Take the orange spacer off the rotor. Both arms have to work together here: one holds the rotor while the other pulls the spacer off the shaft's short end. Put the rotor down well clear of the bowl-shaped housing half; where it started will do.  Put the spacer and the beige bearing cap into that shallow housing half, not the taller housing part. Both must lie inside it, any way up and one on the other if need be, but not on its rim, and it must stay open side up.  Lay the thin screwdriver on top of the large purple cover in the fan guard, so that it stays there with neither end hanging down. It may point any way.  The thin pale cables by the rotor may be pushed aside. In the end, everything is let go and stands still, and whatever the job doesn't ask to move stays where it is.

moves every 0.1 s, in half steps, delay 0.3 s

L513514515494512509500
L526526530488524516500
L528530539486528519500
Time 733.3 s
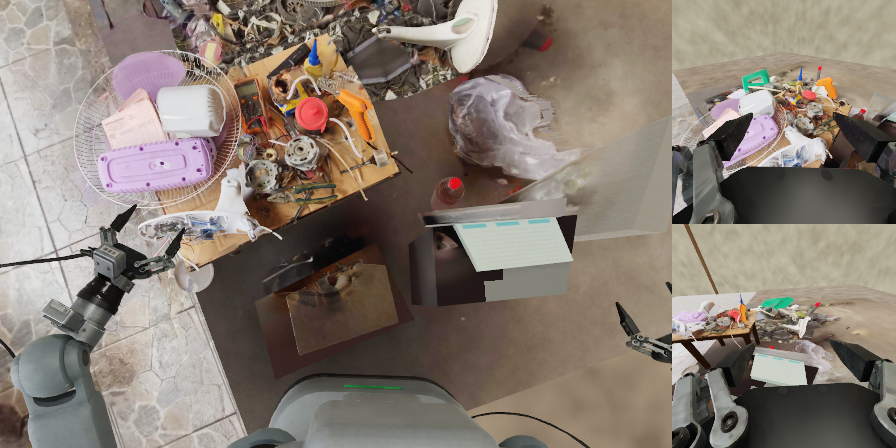C581 R642699254467527590594499534101e630714111 L422697290542527587590500457101e402709142

L525534538486526519500e459426569
L525532538486526517500e466430572
L523536536484526519500
L523532538486526519500
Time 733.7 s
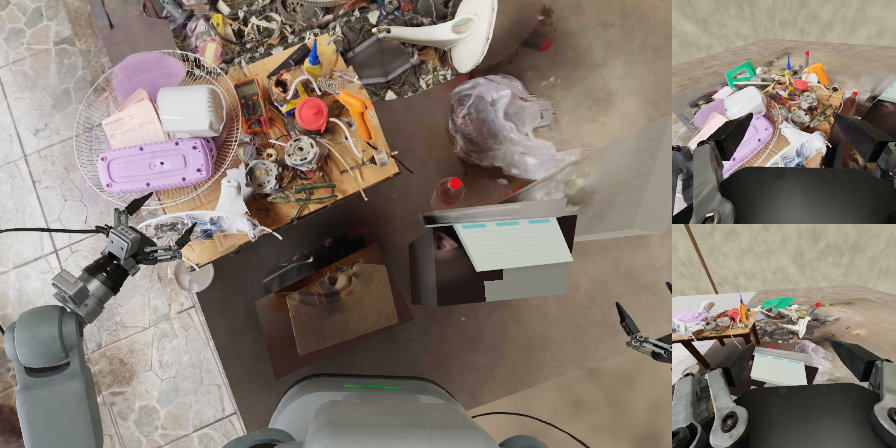C581 R642699254467527590594499534101e630714111 L428702296552539576581506442101e395701153

L524530540488526520500
L524530540486522519500
L526530540484520517500
L526530540484518519500
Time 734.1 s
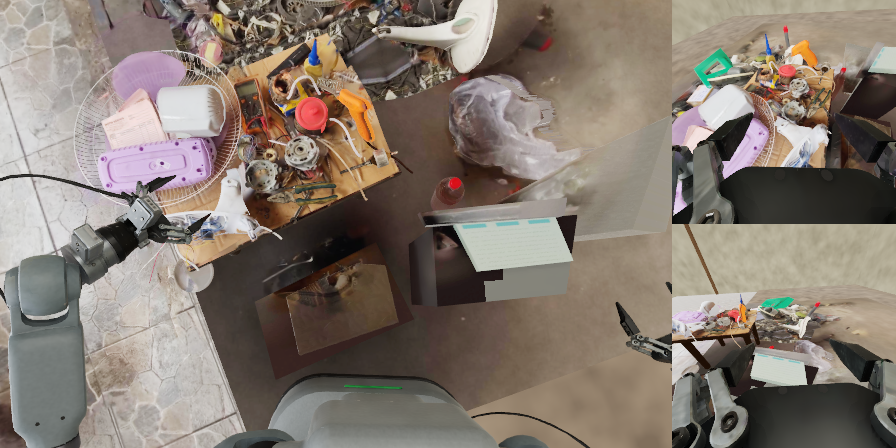C581 R642699254467527590594499534101e630714111 L435709303559555560566510426101e389689170

L526534540483514521500
L528532541482512519494
L528534541481510521494
L528534543481504522485
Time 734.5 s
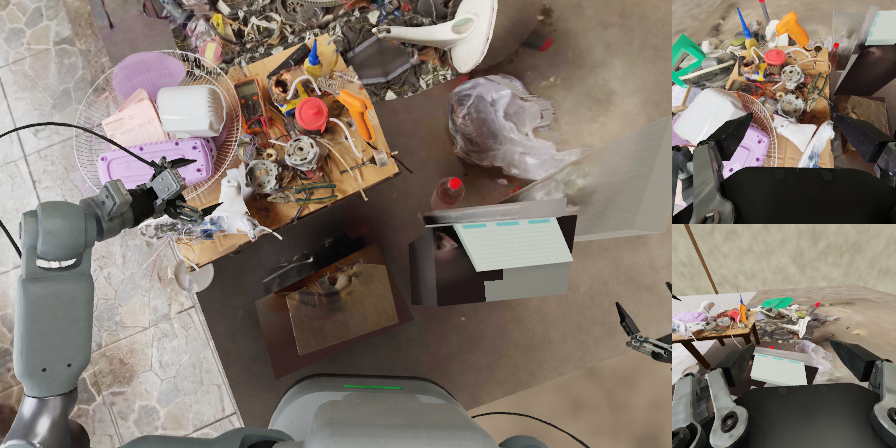C581 R642699254467527590594499534101e630714111 L440715310558568545554510416101e389683188

L532534542481500522488
L532532542481494522482
L531534544478490524488
L531534544478488526482e578372582
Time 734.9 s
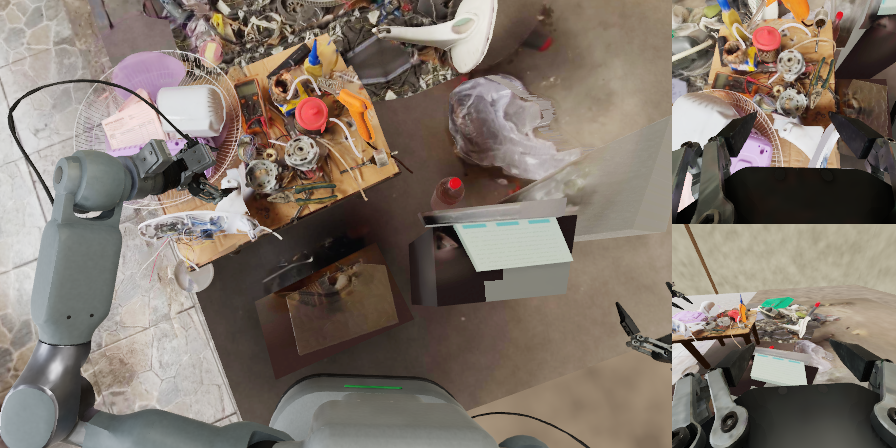C581 R642699254467527590594499534101e630714111 L447722318549581531547506412093e393676207

L525534546480484528488
L505536544483482531482e621366575
L496530538488488526488
L496526528490490518492
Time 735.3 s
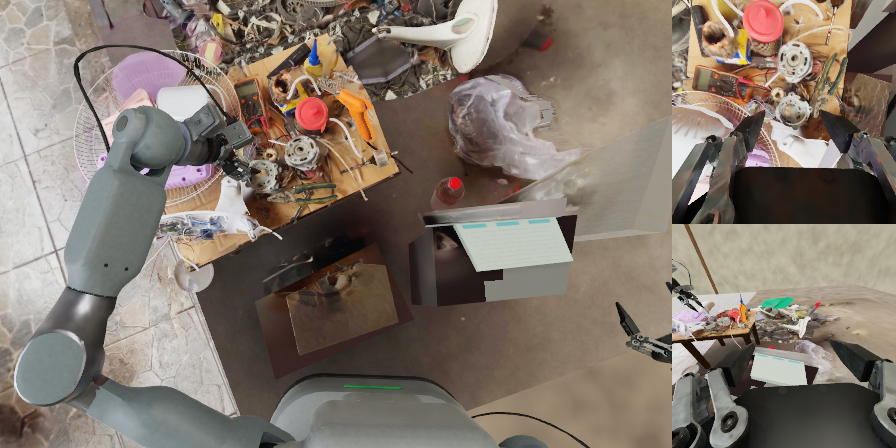C581 R642699254467527590594499534101e630714111 L458731328532593518551499414070e407660228

L504526521494494509500e560476535
L501524515499498506500
L496522509
L507520508
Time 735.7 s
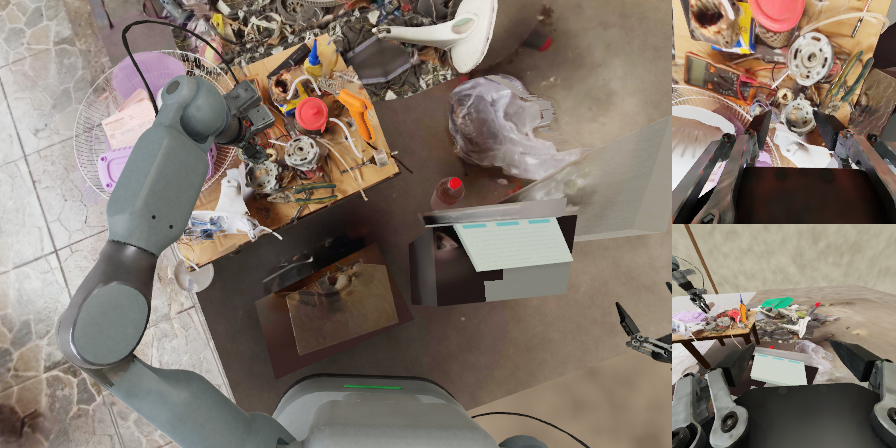C581 R642699254467527590594499534101e630714111 L461736334517598511558499418055e426643240

L507516508498498502500e534484513
L507512506e542476513
L496510507
L496510507
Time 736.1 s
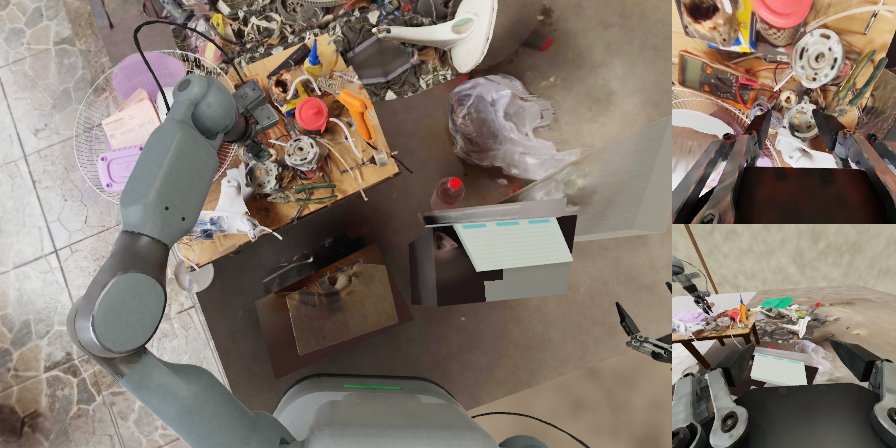C581 R642699254467527590594499534101e630714111 L462741336516598510559499419055e431642243

L503510507
L503506505e527486506
Le524484503
L489498502
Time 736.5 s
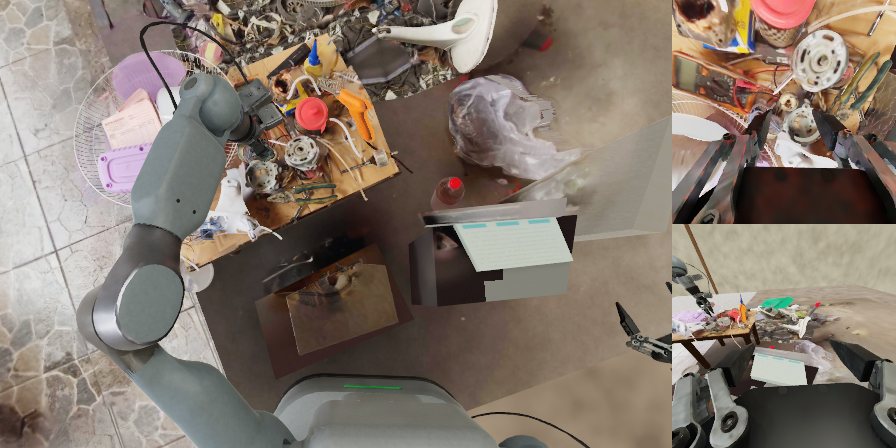C581 R642699254467527590594499534101e630714111 L462743337515598510559500419055e435640245

L494498501
hold
hold
hold
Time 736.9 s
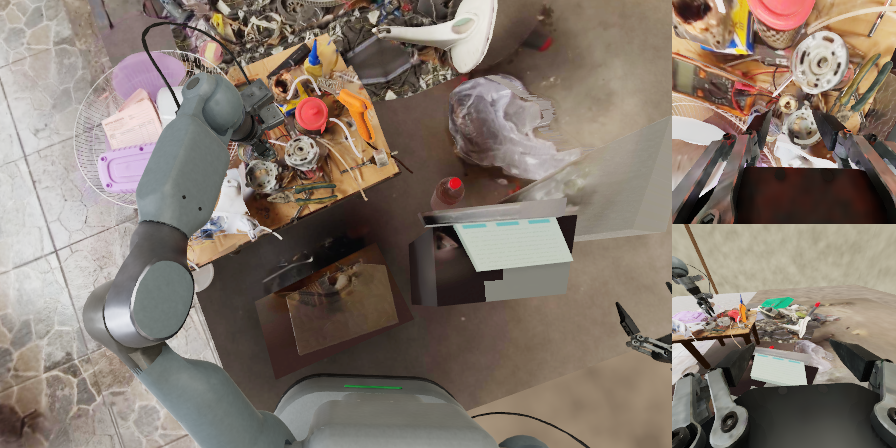C581 R642699254467527590594499534101e630714111 L463744337515598510559499419055e439639246

hold
L498510500500484502500
L496518499500468500500
L501524494500464498500
L495524493500464502500e569458505
L491526492497468505500e574466510
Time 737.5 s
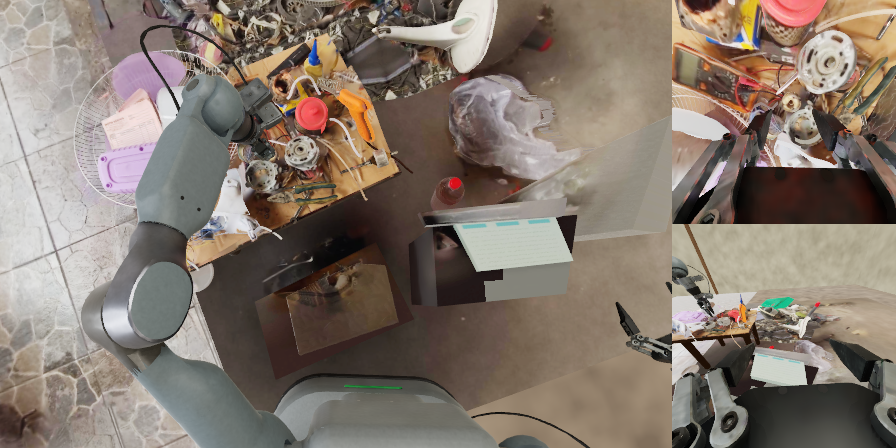C581 R642699254467527590594499534101e630714111 L462744338513598511563501423055e438639246

L487530495499470504500
L490534498500482502500
L499534496498494502500e539502517
L504530501e547502518
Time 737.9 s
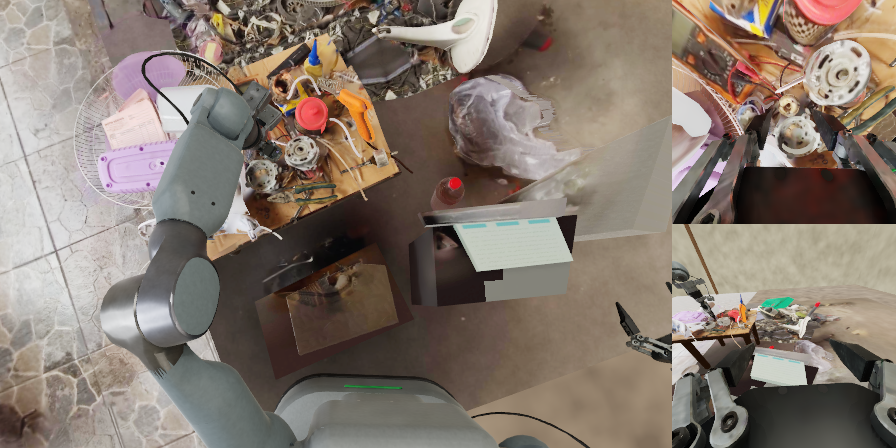C581 R642699254467527590594499534101e630714111 L463748338511598515582499442055e448633246

L498522502
L497514503500498500500
L500514502
L498518502e527504510
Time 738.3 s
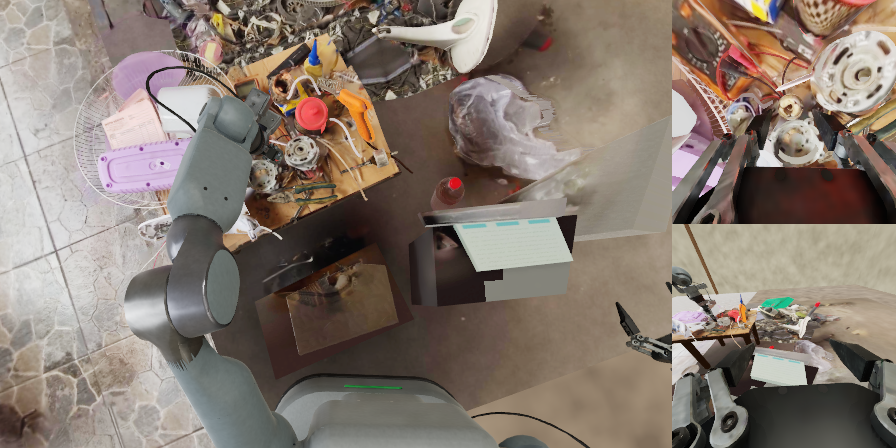C581 R642699254467527590594499534101e630714111 L463755337509598515586500449055e455633249

L498522500e530506513
L498518502
L499512504
L502506502500500500460
